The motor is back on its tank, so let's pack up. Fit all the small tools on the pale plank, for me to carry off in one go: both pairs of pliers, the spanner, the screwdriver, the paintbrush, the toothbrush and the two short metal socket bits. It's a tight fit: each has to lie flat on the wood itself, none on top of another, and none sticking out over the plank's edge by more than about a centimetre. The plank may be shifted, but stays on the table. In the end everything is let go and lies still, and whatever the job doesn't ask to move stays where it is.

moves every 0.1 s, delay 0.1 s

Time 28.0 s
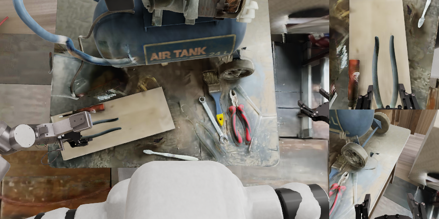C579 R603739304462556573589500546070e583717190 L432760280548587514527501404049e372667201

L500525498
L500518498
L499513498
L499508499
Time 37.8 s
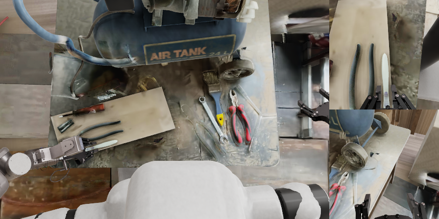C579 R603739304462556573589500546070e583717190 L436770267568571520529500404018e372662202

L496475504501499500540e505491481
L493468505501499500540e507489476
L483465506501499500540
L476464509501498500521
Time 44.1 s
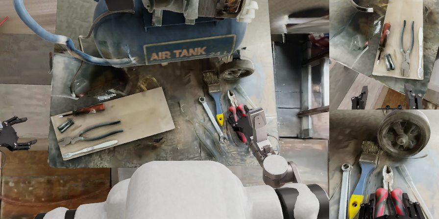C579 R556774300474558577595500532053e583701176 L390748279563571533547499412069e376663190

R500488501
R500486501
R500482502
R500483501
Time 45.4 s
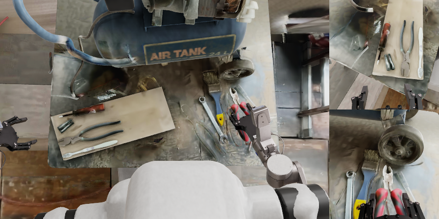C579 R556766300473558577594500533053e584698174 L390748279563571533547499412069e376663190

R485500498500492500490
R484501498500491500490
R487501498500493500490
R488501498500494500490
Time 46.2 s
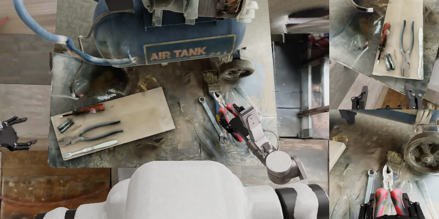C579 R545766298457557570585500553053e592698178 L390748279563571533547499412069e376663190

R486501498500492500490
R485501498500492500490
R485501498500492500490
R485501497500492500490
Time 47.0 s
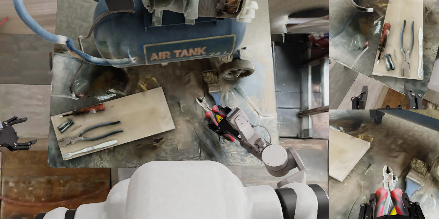C579 R533766295442557558571500570053e598701185 L390748279563571533547499412069e376663190

R485500497500492500490
R486500498500493500490
R485500498500493500490
R485499498500492500490
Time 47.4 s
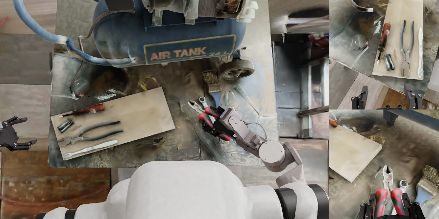C579 R527766294436557552563500578053e601703189 L390748279563571533547499412069e376663190

R485499497500492499490
R485499498500492499490
R484498498500492500490
R491498500501495500490
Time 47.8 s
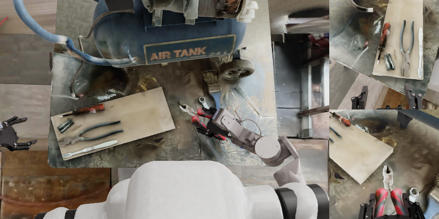C579 R521765292431558544554500584053e603705194 L390748279563571533547499412069e376663190

R491500499500495500490
R487500498500493500490
R485499498500492500490
R486499498500492500490
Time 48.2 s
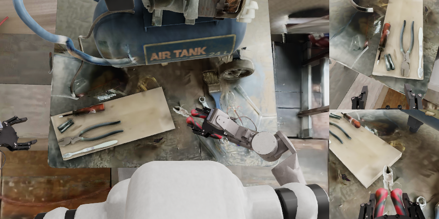C579 R516764291427557538546500589053e605707199 L390748279563571533547499412069e376663190

R486500499500492500490
R485501499500492499490
R485500499501492499490
R485500499501492500490
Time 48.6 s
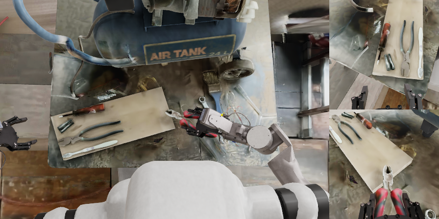C579 R510764290424558529535500594053e605710205 L390748279563571533547499412069e376663190

R486501499500492500490
R487500499500493500490
R486500500500493500490
R485501499500492500490
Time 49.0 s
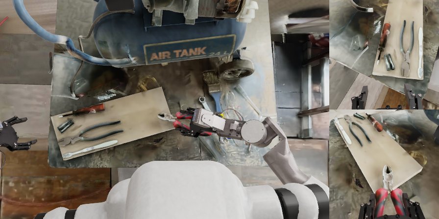C579 R505764289421558520525500597053e605713211 L390748279563571533547499412069e376663190

R485501499501492500490
R485500499501492500490
R486500499500493500490
R486500500500493500490
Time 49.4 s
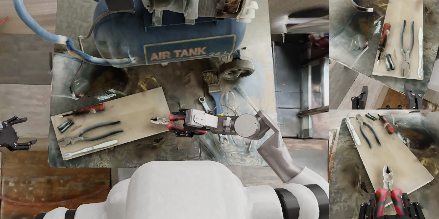C579 R499765287419558511513500599053e604717218 L390748279563571533547499412069e376663190

R485500500500492500490
R484499500500492501490
R484499500500492501490
R485499500500493500490
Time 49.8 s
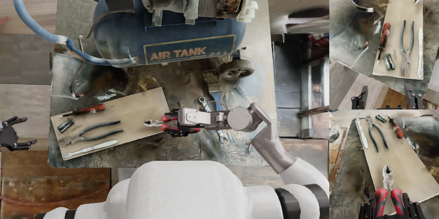C579 R494765286418558501502500600053e601720225 L390748279563571533547499412069e376663190

R485499500501493500490
R485498499501492500490
R484498499500492501490
R483498500500492501490
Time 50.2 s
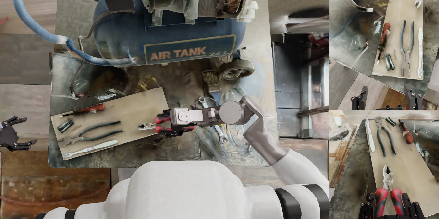C579 R488764285419558492490500600053e598723231 L390748279563571533547499412069e376663190

R485499499500493500490
R485498499500493500490
R484499499500492500490
R483499499501492500490
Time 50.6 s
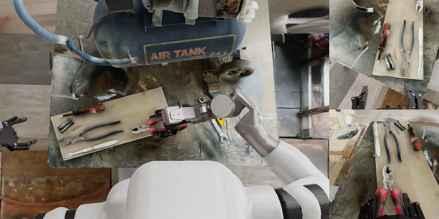C579 R483764284420558483480501598053e594725238 L390748279563571533547499412069e376663190

R483499499501492501490e494500525
R485499499500493501490e496498526
R488503500500493499490
R487505500500493499490
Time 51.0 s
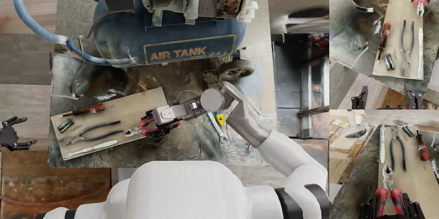C579 R477764283422558475469500595053e590725247 L390748279563571533547499412069e376663190

R486505499500493500490
R492508500500496501490e497497515
R496512501e503496510
R501513500
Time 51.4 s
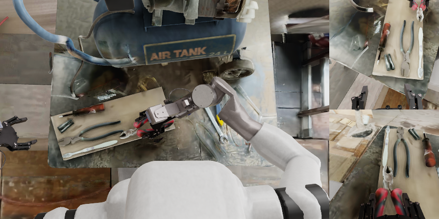C579 R473767282424557469462500593053e587726252 L390748279563571533547499412069e376663190

R500508500
R499504500500500500514
R499502500500500500508
R499501500500500500506
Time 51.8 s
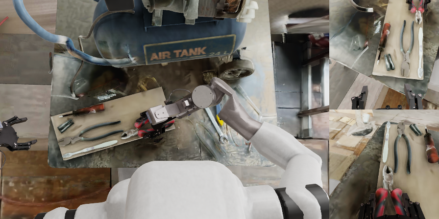C579 R473769283424557469462500593057e587725253 L390748279563571533547499412069e376663190

hold
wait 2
R500495500
R500488500
R500488500e508493508
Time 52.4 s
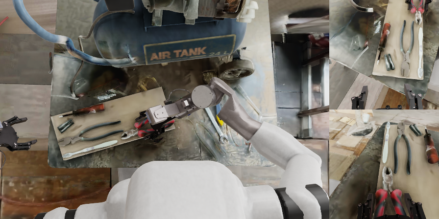C579 R473768282424557469462500593060e587725253 L390748279563571533547499412069e376663190

R503488502501500500473e509492510
R506489501501499499473
R505486501500498500483
R505485502
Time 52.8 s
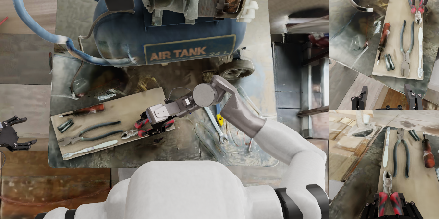C579 R474763282424557468461500592035e590723256 L390748279563571533547499412069e376663190

R504487504
R506488503501498500500e509489512
R509488503500496499500e510487516
R511489505501496499500
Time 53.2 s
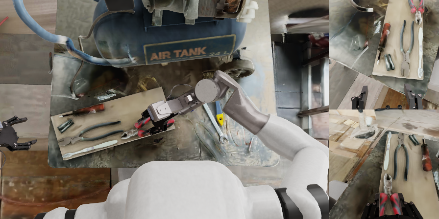C579 R475758283425557466459500591034e592720259 L390748279563571533547499412069e376663190

R510489505501497500500
R510489504501497500500
R509487505501496500500e509485514
R506491504e509485514
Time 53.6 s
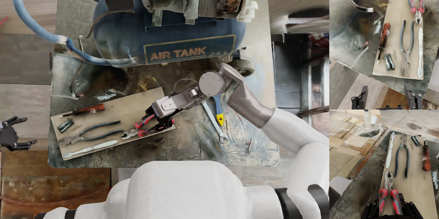C579 R479753284427557462454500589034e594717262 L390748279563571533547499412069e376663190

R505499504
R502501501
hold
hold
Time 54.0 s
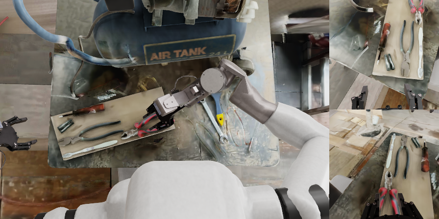C579 R480752285428557462453499588034e596714266 L390748279563571533547499412069e376663190

R502501500501499499500e501498502
R504503499506494499500e502493508
R508505500513487498500e504486516
R514509501518482496500e505478523
R523512504522477494500e507471526
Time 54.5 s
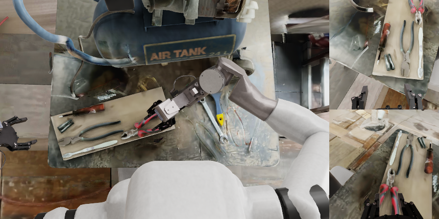C579 R482753285433563460442489581034e596710270 L390748279563571533547499412069e376663190

R533515507525473492500e508464528
R543516513525471490500e509458527
R555516518524470488500e510455523
R564514524522470486500e511453518
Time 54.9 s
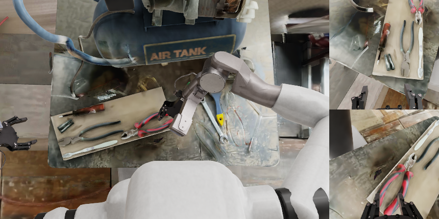C579 R496760288456582463414474545034e599696280 L390748279563571533547499412069e376663190

R570511528519472484500e510454514
R571506530517474484500e509456509
R568500530513478485500e509461504
R560496525510483486500e508467501
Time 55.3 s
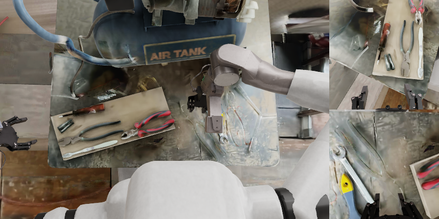C579 R523765299487596475401487501034e603679285 L390748279563571533547499412069e376663190

R546495521507488489500e506475500
R528496512504493493500e503485499
R512498506502498497500e502494499
R504499502
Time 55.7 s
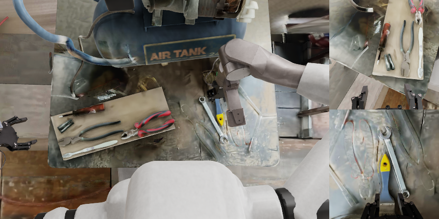C579 R539763306502598483401500485034e605670286 L390748279563571533547499412069e376663190

hold
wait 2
R501506500
R501512500
R500516498
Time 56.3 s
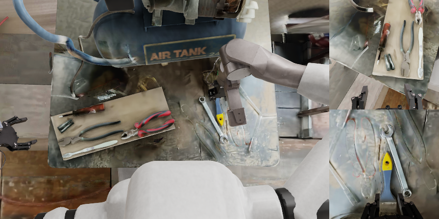C579 R539765306503599483401500485034e605670286 L390748279563571533547499412069e376663190

R499511498500499500500e493490507
R499511498e492488509
R502511502
R501514501
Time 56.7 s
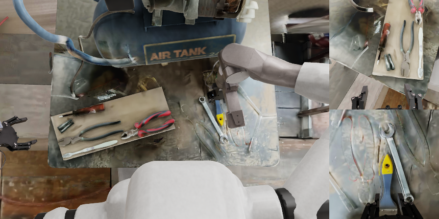C579 R539770306502599483401500485034e603669287 L390748279563571533547499412069e376663190

R500512499
R500511499
R499511499e493498506
R500509499e493496506
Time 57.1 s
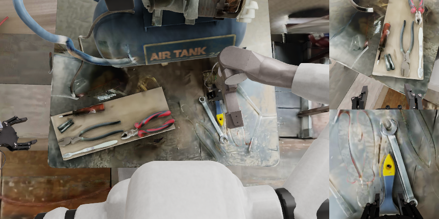C579 R539774306502599483401500485034e602670288 L390748279563571533547499412069e376663190

R501505501
R500503502500499500489
R499502500500499500489
R500502499500500500469
